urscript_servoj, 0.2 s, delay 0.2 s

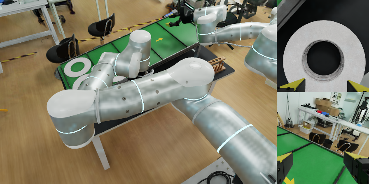R joints -82 67 -25 108 -2 97 -21, 938 -252 265, 75 57 -34, 65 -74 17, 85. L joints 92 85 11 127 97 11 -90, 560 209 120, 2 1 -100, -68 -73 -2, 59. Camera -86 567 958, 57 -31 -76, -49 -87 -1
servoj([-1.4397, 1.1778, -0.4348, 1.8852, -0.0336, 1.7000, -0.3690]) # right
rq_move(0) # right
servoj([1.6114, 1.4856, 0.2006, 2.2129, 1.6913, 0.1915, -1.5700]) # left
rq_move(76) # left

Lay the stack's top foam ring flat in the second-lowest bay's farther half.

servoj([1.4790, 1.3119, 0.3469, 2.1862, 1.8403, 0.2063, -1.7090]) # left
